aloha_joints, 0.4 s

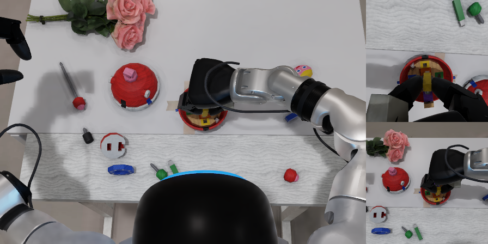R joints -86 -36 92 24 -23 -27 -12, 304 -1 102, 1 7 -100, -4 100 7, 9, tips -7 70 124, -11 87 122, -48 36 55. L joints -46 57 31 22 11 -16 -69, 302 274 309, -5 -61 -79, 89 -38 24, 19, tips 17 71 123, 17 96 127, 51 47 52. Camera -1 2 845, 35 5 -93, -1 -100 -6
[-0.800, 1.001, 0.536, 0.377, 0.184, -0.277, -1.200, 0.20, 0.017, 0.071, 0.123, 0.017, 0.096, 0.127, 0.051, 0.047, 0.052, -1.495, -0.622, 1.614, 0.419, -0.401, -0.463, -0.203, 0.10, -0.007, 0.070, 0.124, -0.011, 0.087, 0.122, -0.048, 0.036, 0.055]

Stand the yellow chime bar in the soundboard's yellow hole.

[-0.800, 1.001, 0.536, 0.377, 0.184, -0.277, -1.200, 0.25, 0.017, 0.071, 0.123, 0.017, 0.095, 0.127, 0.051, 0.047, 0.052, -1.518, -0.529, 1.656, 0.563, -0.447, -0.569, -0.213, 0.00, -0.007, 0.070, 0.124, -0.011, 0.087, 0.122, -0.048, 0.036, 0.055]
